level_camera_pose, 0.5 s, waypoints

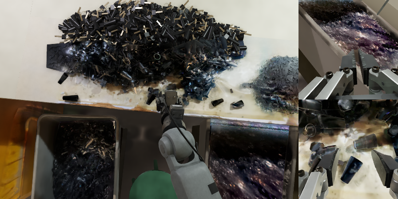R 80 898 154, 0 79 62, 100 1 -1, 50. L 201 1033 -319, 82 43 37, 56 -48 -68, 6. Camera 947, 1 99 14, 100 -1 0
R520725289500579562600501499050 L550758170582543537556452432006

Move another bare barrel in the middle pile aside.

R512722282503582557598509481039 L567764160589536529544452424000
